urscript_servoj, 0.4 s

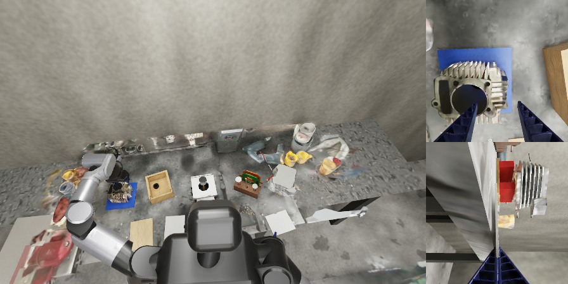R joints 32 -41 56 -109 104 91 -53, 162 -346 19, 90 -44 -1, 3 3 100, 3. L joints -90 87 -84 -67 -75 -77 -96, 445 473 137, 18 2 -98, 6 -100 -1, 52. Camera -106 -21 1155, 62 -2 -78, -5 -100 -1
servoj([0.5525, -0.7165, 0.9698, -1.8937, 1.8182, 1.5871, -0.9307]) # right
rq_move(248) # right
servoj([-1.5728, 1.5213, -1.4734, -1.1670, -1.3019, -1.3443, -1.6680]) # left
rq_move(127) # left

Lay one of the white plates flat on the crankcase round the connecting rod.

servoj([0.5526, -0.7196, 0.9683, -1.9021, 1.8237, 1.5880, -0.9336]) # right
rq_move(255) # right
rq_move(125) # left
